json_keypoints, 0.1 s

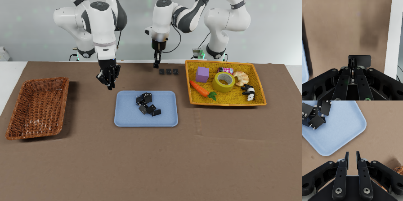R 444 -202 161, 29 2 -96, 80 -55 23, 19. L 205 19 68, 12 -5 -99, -99 3 -12, 6. Camera 1033 -45 868, -58 3 -81, 2 100 2
{"right": {"points": [408.9, -204.6, 275.7, 428.3, -191.1, 156.4, 459.4, -212.4, 165.4]}, "left": {"points": [191.0, 25.5, 187.0, 192.2, 19.6, 66.5, 217.5, 19.0, 69.4]}}

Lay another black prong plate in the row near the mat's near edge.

{"right": {"points": [419.2, -186.3, 265.5, 440.3, -177.9, 146.1, 474.8, -190.4, 157.5]}, "left": {"points": [196.4, 15.0, 177.9, 198.1, 15.1, 57.5, 218.1, 14.6, 59.5]}}
